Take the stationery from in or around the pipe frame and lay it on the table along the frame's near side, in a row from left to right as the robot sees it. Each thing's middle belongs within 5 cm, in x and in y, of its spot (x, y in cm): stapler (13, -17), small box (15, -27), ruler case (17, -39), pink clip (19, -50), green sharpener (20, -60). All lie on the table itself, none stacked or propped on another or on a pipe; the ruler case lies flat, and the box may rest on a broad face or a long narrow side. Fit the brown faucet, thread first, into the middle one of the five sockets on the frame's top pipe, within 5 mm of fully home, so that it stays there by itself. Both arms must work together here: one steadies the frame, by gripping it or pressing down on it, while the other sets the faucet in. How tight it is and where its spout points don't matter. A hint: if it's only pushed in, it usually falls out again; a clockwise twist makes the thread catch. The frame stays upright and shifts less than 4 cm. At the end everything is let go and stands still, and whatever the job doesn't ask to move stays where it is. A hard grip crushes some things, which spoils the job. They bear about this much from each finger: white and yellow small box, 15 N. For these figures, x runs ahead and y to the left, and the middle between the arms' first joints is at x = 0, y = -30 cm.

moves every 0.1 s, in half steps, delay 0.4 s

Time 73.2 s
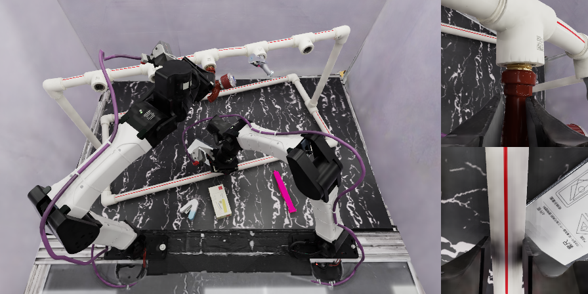C560 R501711345466593488472503596025 L491620378519522596566425505020

L498500499491490542490
L498502494491490542490
L498502492491490544490
L498502492492490541490
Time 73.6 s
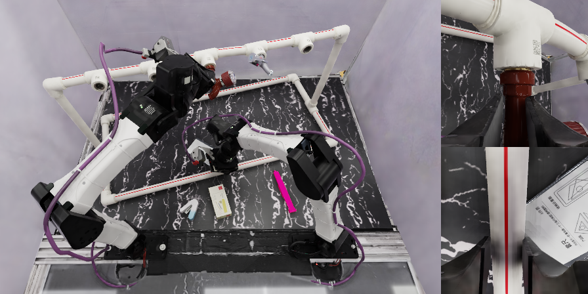C560 R501711345466593488473502596025 L491620379517525595570429506020

L497502490494490541490
L497502490493490537490
R499502496 L495500491495490536490
R501502496 L495500491495490535490
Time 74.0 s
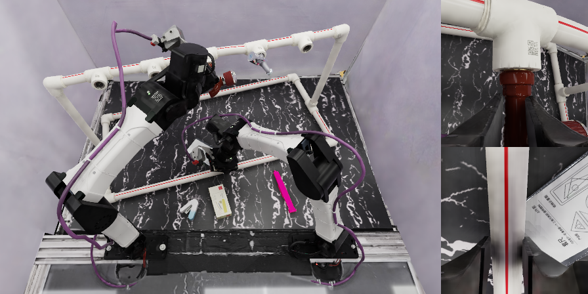C560 R501710346466593489473501596025 L491619380507532594582445513019

R501502496 L495500491496492532490
R501502496 L497500490498492530490
R501502496 L497500490498492530490
R501502496 L497500490499492527490
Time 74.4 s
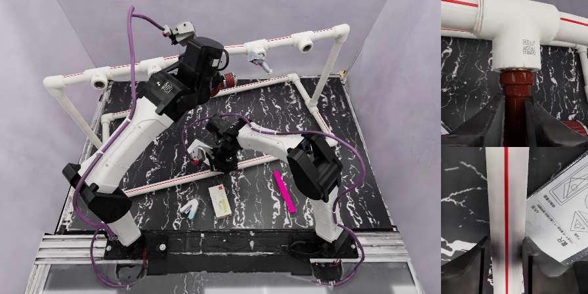C560 R501710346466593489473501596025 L492619380498536593590460517019

R501502496 L495500491498492525490
R501502496 L497500488501494518490
R501502496 L497500488499494513490
R501502496 L496502486500494508490
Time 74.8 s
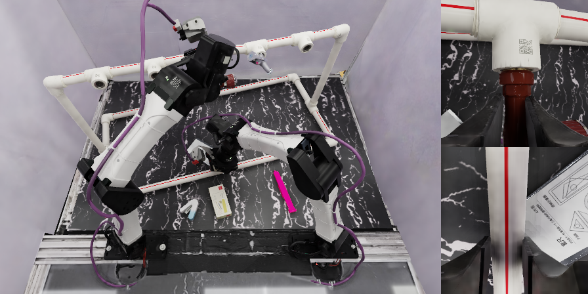C560 R501710346466593489473501596025 L492619380491537592594473520019

R501500496 L497502482502496506490
R501500496 L499502480502496506490
R501500496 L500504475502496506490
R501500496 L498502476
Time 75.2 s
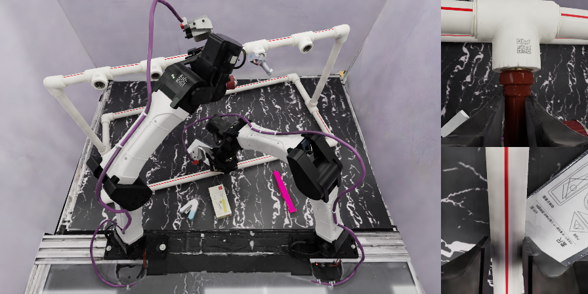C560 R501711346466593490473501596025 L492619380488537592596479521019

R501500496 L498502478
R501500496 L498502478
R501498496 L498502478
R501498496 L498502478
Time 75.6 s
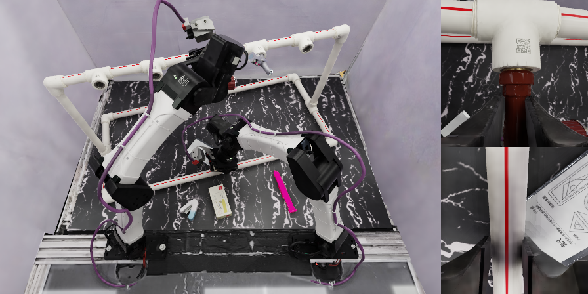C560 R501711346466593490473501596025 L492619380486536592596481522019

R501498496 L496502478
R501498496 L498502478
R501498496 L498502478
R501498496 L496502478
R501500496 L496502478
R501500496 L498502478
R501498496 L498502478
R501500496 L498502478
R501498496 L499500488499498502515
R501498496 L501500498499498502515
R501498496 L500496494501500496515
R501498496 L499504490500502494500
R501500496 L496512476500506484500
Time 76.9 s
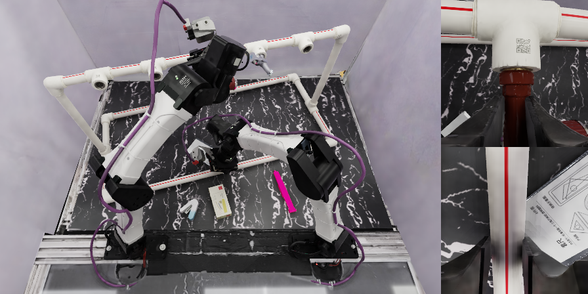C560 R501711346465593490473501596025 L493619380486536592596481522019

R501500496 L490500463504510470500
R501498496 L484482448512512453500
R501498496 L479466444517512441500
R501500496 L481466443520512435500
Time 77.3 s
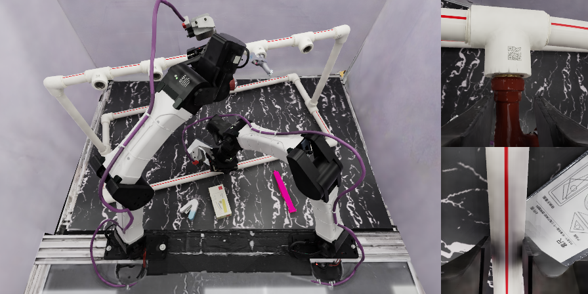C560 R501711346465593490473501596025 L494618381487535593595478521034

R501500496 L486476448518512435500
R501498496 L490490447516512438500
R501498496 L489498445514514438500
R501498496498498501531 L480500435513514441500
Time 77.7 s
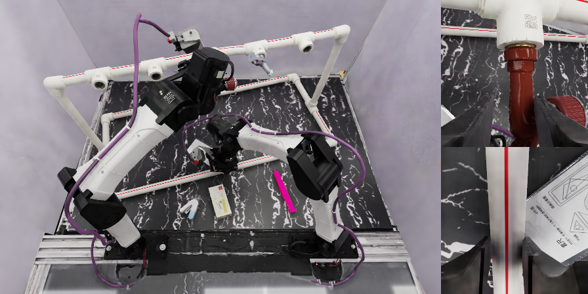C560 R501711346465593490473501596025 L491619374499532595591461514034

R501498496498498501531 L472494425513514441500
R501498496498498501529 L474490434511512449500
R503508497 L480494447508508459500
R507520496497500495500 L495504472502506475500
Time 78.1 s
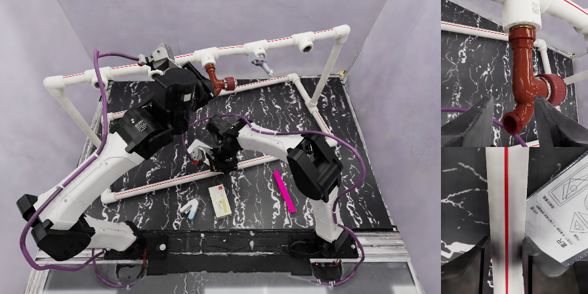C560 R501711346465593490473501596025 L488617365513522597577437504034

R508524498496500493500 L505524488497504488500
R508524498496500493500 L512534497493504498500
R510524497496500493500 L510538497492504502500
R510524497496500493500 L508536498490502503500
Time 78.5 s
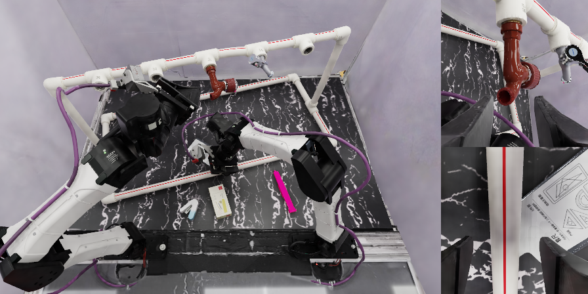C560 R500707346462592491473498596055 L482612355521509597559420495034

R509524495496500493500 L507536496490502503500
R508524498496500493500 L505536497490502503500
R509524495496500493500 L505536497491502505500
R508524498496500493500 L505536497491502505500
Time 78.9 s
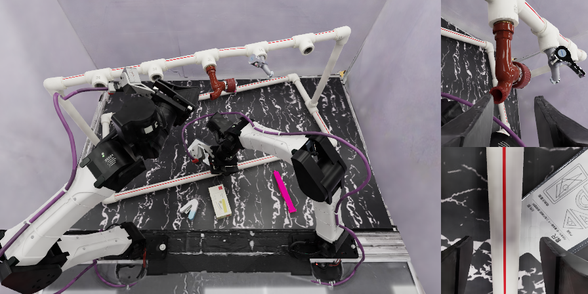C560 R500707346462592491473498596055 L482612355522507597556417493034

R508524498496500493500 L505536497491502505500
R510524497496500493500 L505536497491502505500
R508524498496500493500 L505536497491502505500
R509524495496500493500 L505536497491502505500
R508524498496500493500 L505536497491502505500
R508524498496500493500 L503530497493502504500
R509524495496500493500 L503520497495502503500
R507524496496500493500 L501512496
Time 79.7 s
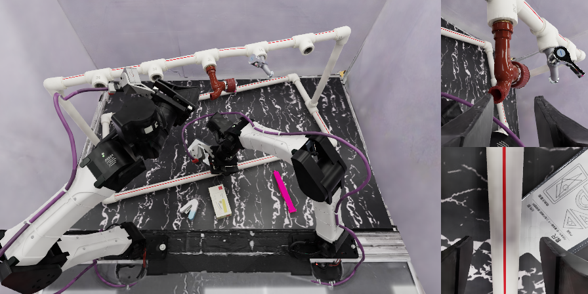C560 R500707346462592491473498596055 L482612355522507597555417493034

R508524498496500493500 L499510496
R508524498496500493500 L499510496
R508524498496500493500 L499510496
R510524497496500493500 L499510496
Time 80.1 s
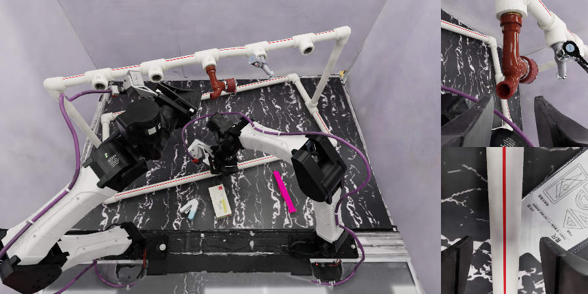C560 R500707346462592491473498596055 L483615355523509597556417495034

R509524495496500493500 L499510496
R508524498496500493500 L499510496
R508524498496500493500 L499508498
R508524498496500493500 L498506499
R507524496496500493500
R508524498496500493500
R508524498496500493500
R507524496496500493500
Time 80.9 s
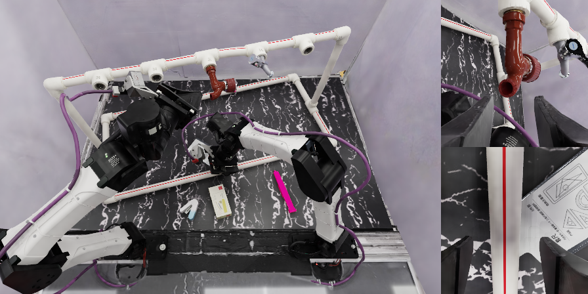C560 R500707346462592491473498596055 L483616355523511597557418496034

R504480501499500496500
R503438503502500501500
R503414505499506511537
R505400505493512520537
R510430506491524529527
R509466512491534536500
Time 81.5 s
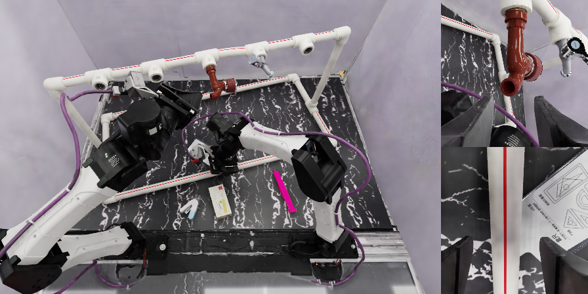C560 R500707346463592490473499596055 L483616355523511597557418496034

R500490516490544540500
R487500520489548544500
R471488547495558545500
R462474568504564545500
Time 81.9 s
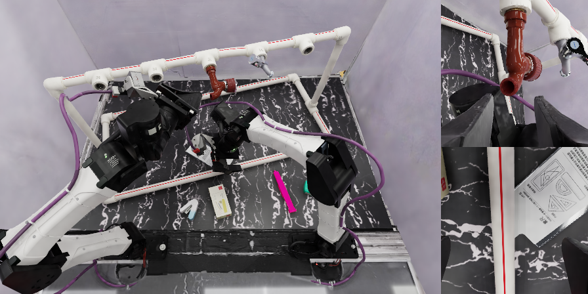C560 R500694347453588492477496597091 L483616355523511597557418496034

R439488572505564542500
R422508571504564538500
R404496590510568537500
R388478607514572538500
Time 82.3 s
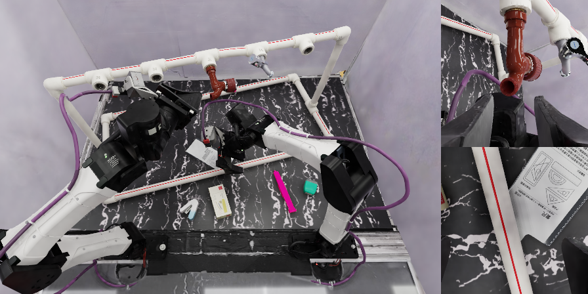C560 R501695348438579501501500600091 L483616355523511597557418496034

R401492601515564531500
R418498596515558527500
R460524569510544516500
R490552540503532505500
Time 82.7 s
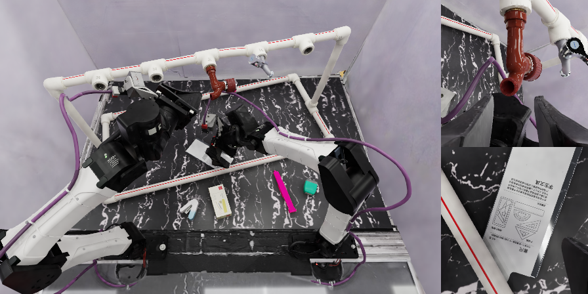C560 R491693357428567521528500596091 L483616355523511597557418496034

R500546525502522501500
R504538515502514499500
R504530514504512499500
R501524512504510499500
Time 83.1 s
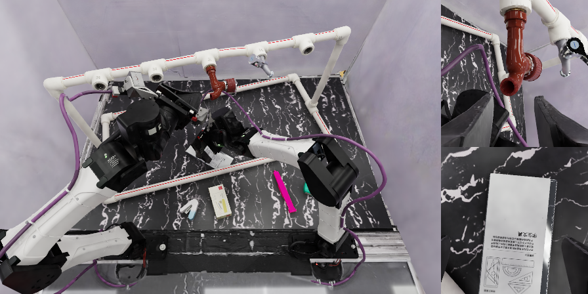C560 R480696365429559537547502588091 L483616355523511597557418496034

R503526512504510499500
R503526510501508498500
R503528510501508498500
R502526508501508498500
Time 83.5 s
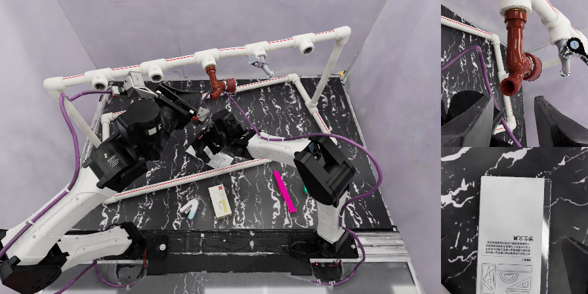C560 R480698367430559540551502586091 L483616355523511597557418496034

R503526510501508498500
R503526510501508498500
R502526508501508498500
R502526508501508498500
R503526510501508498500
R505544511503506497500
R506564513503506497500
R511580518503504497500
R516588521505504495500
R514578521505504497500
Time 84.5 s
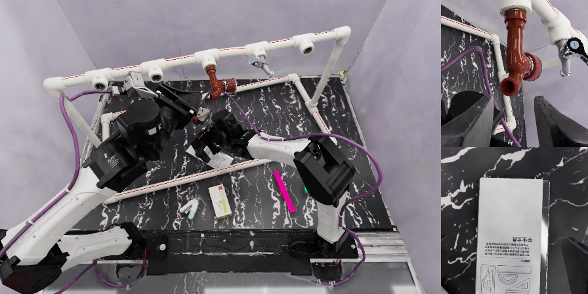C560 R480698367429558541551502586091 L483616355523511597557418496034

R510562520508504500500
R505546519509504502500
R507536519508504500500
R507528517506504500500
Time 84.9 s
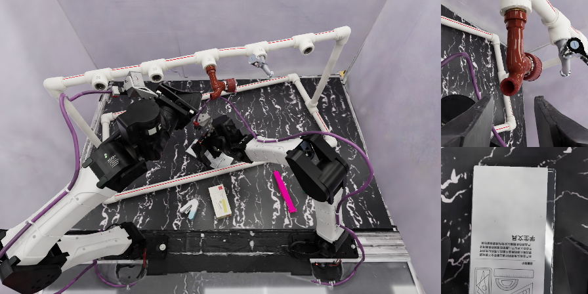C560 R481706366430560540551502586091 L483616355523511597557418496034

R509524516506506498500
R505512511504506499500
R502504506501508498500
R502504506499508498500
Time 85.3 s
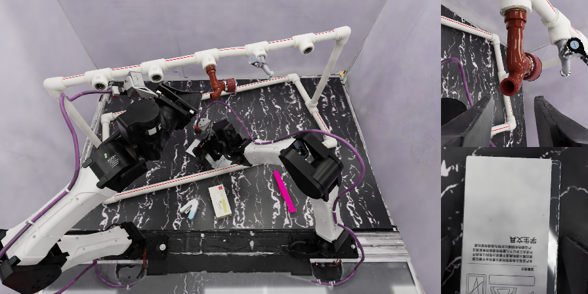C560 R481711367430559540550501586091 L483616355523511597557418496034

R505504511501508498500
R505504511502508499500
R503500512502508499500
R503500512502508499500
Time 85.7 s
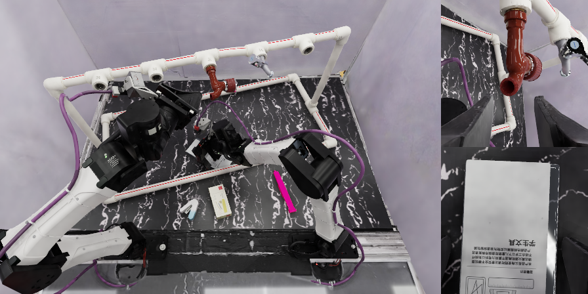C560 R480711367430559540550501586091 L483616355523511597557418496034

R504500514504508499500
R504500514504508499500
R502500514504508499500
R502500514504508499500
R502500514504508499500
R501500512504508499500
R501500512504508499500
R501500512502506501500
R501500510502506501500
R500498506502502501460
R499498502500500500460
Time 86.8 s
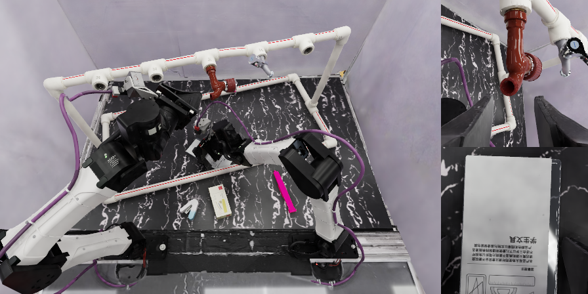C560 R481711367430559540551501586091 L483616355523511597557418496034

R499498502500500500460
R501498504502500499460
R501498504502500499460
R501498504502500499460
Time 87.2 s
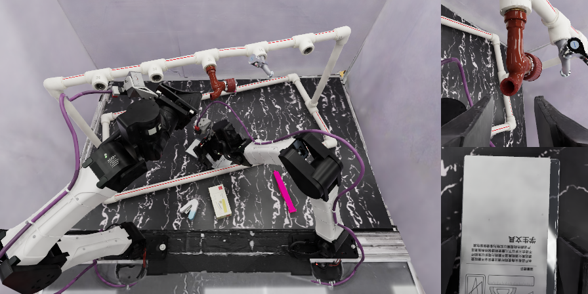C560 R481711367430559540551501586079 L483616355523511597557418496034

R501498504
hold
hold
hold
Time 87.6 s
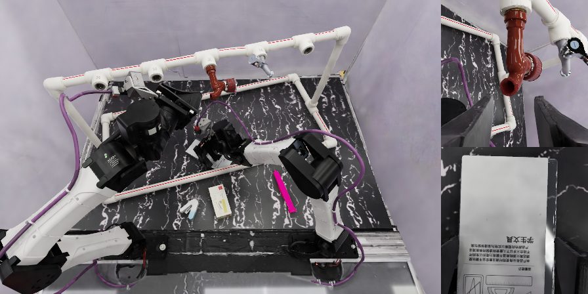C560 R481711367431560540551501586078 L483616355523511597557418496034

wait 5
R494484518503500503490
R488468534504498507490
R485466543504494507490
R482472548504492507490
R483474546503494505490
R486484533501494502490
R490452517501494502490
R492410510503494505490
R493410506503496505490
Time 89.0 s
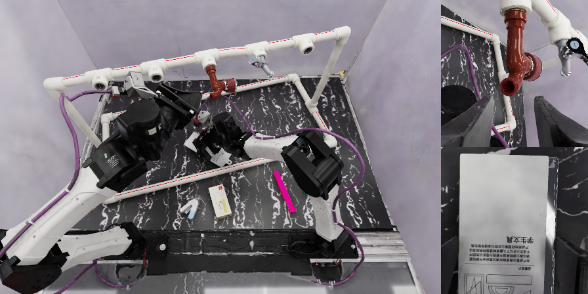C560 R479705373428556541550500587078 L483616355523511597557418496034

R494412502503496505490
R496432501504498507490
R498458501
R503522487493504498490
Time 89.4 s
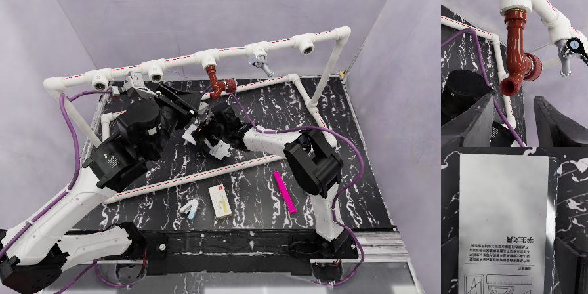C560 R478699377428556541549499587078 L483616355523511597557418496034

R504568478487508489490
R503566481487508491490
R506564484489508490490
R504558482490506492490
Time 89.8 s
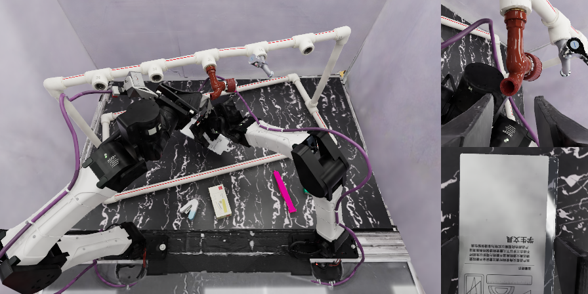C560 R478691377427554541548499588078 L483616355523511597557418496034

R504548484490504494490
R503542487493504496490
R503542487493504496490
R503542487493504496490
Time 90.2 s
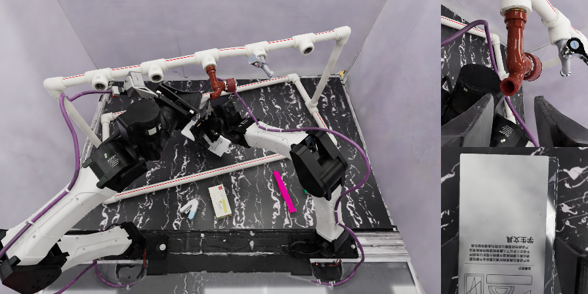C560 R478694377428556541550499587078 L483616355523511597557418496034

R501540487493504496490
R501538487493504496490
R501538487493502496490
R501538487493502496490
R501538487493502496490
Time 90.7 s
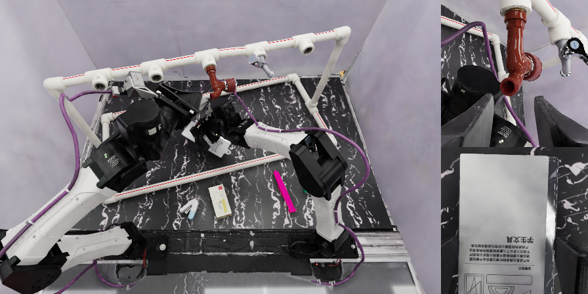C560 R479695376429557541550499587078 L483616355523511597557418496034

R501538487493502496490
R501538487493502496490
R501536489493502498490
R500528492495502497490
R498512499
R497496503
R495490505
R497492505
R497492503
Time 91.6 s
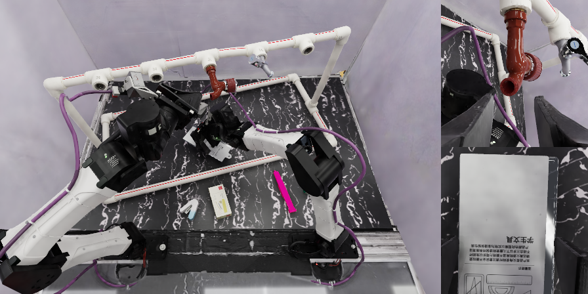C560 R479700374431560539550502586078 L483616355523511597557418496034

R495492503
R495492503
R495492505
R497492505
R497492505
R514466490502506501490
R530442473502512501490
R561432442500526500490
R580410421502538501490
R587404408511548510490
R587416408516554514490
R604456402513558509490
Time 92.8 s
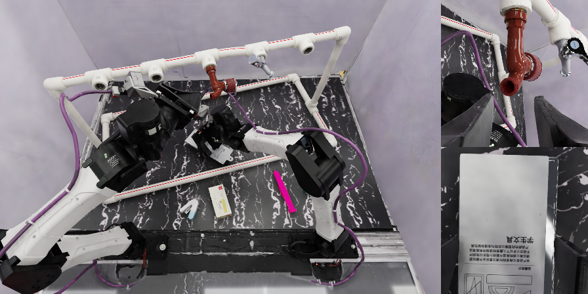C560 R482702372434563540553502585078 L483616355523511597557418496034

R616482401509562502490
R620490406509566502490
R623490409509568502490
R619514427509568502490
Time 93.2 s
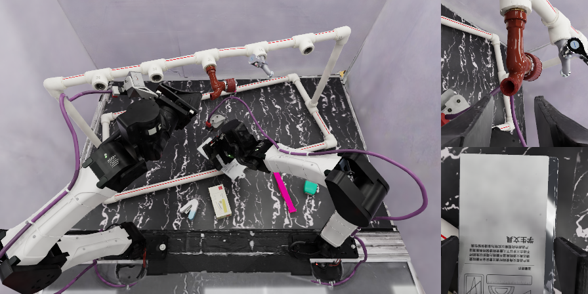C560 R496693354442563552567501574078 L483616355523511597557418496034

R622542445506568500490
R593574477505558503490
R565588497505546505490
R532570512508532506490
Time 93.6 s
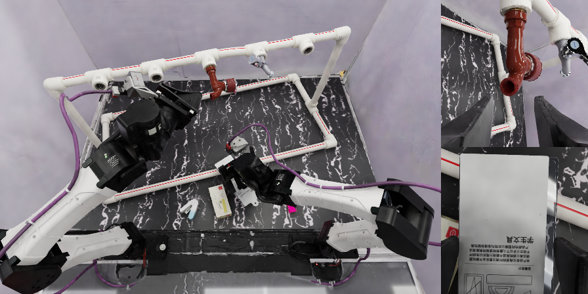C560 R511693334456562565582499557078 L483616355523511597557418496034

R505548519511522511490
R489514522512514515490
R487498522512510515490
R498498515510508508490
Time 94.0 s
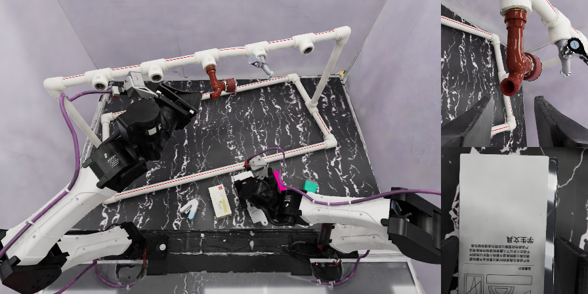C560 R525706327474564572593497537078 L483616355523511597557418496034

R503498512509506502490
R505498511506506500490
R506498509506506500490
R506498509506506500490
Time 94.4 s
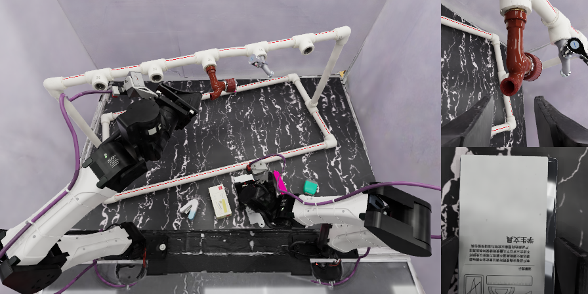C560 R524711328474562574595500533078 L483616355523511597557418496034

R506498509506506500490
R506498509504506501490
R506498507504506501490
R508498506504506499490
R508498506504506499490
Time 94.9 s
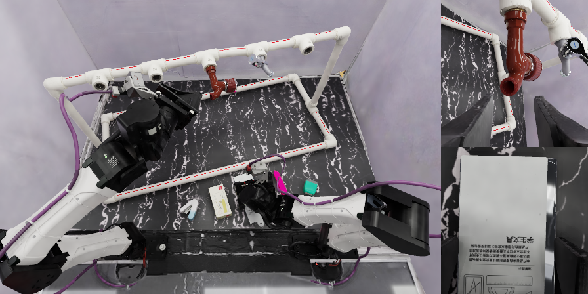C560 R524711328474561575595501532078 L483616355523511597557418496034

R508498506504506499490
R508498506504506499490
R506498507504506499490
R503498503502502499515
R500500500500500500515
R498500501500498500514
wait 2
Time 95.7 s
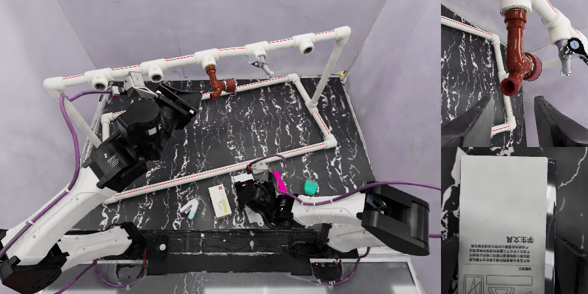C560 R524711329475560576595501531078 L483616355523511597557418496034

hold
R500488500
R499478498
R499444496
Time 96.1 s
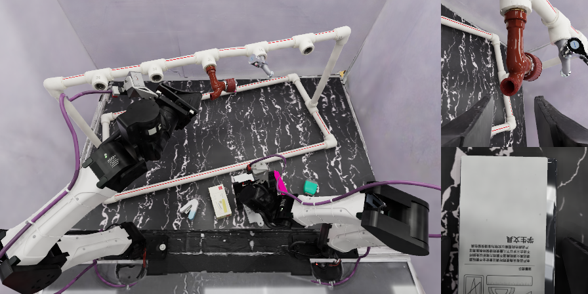C560 R524711329475560576595501531091 L483616355523511597557418496034

R498412494
R494378491
R494364487
R508396483496500493500
R520430482495502489500
R527470486494502485500
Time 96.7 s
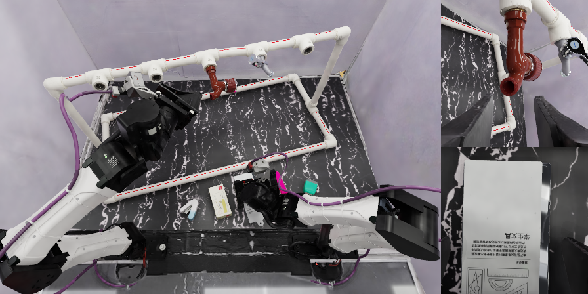C560 R524704329474559576595502531091 L483616355523511597557418496034

R525488491496502486500
R516488498500502492500
R506482500
R502478501
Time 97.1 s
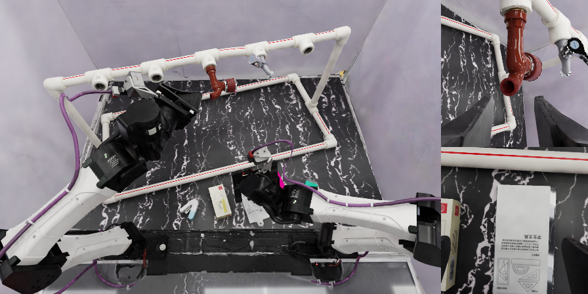C560 R521688327471559576594505533091 L483616355523511597557418496034

R501476502
R499476502
R499476504
R499476504
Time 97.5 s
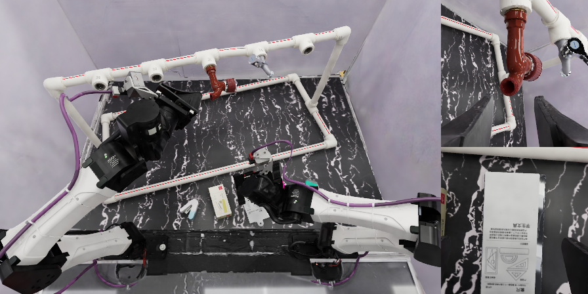C560 R524689326474562574595500533091 L483616355523511597557418496034

R499474504
R499474504
R499476504
R497474505
R497474505503502503500
R497474505503502503500
R499474504503502503500
R497474505503502503500
R497474505503502503500
R497474505503502503500
R497474505503502503500
R497474505503502503500
R499478504503502503500
R503486503
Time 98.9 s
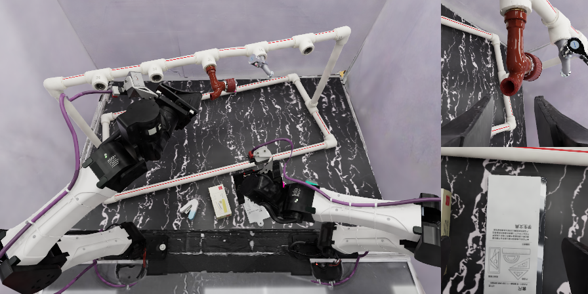C560 R523687326474561574594501533091 L483616355523511597557418496034

done
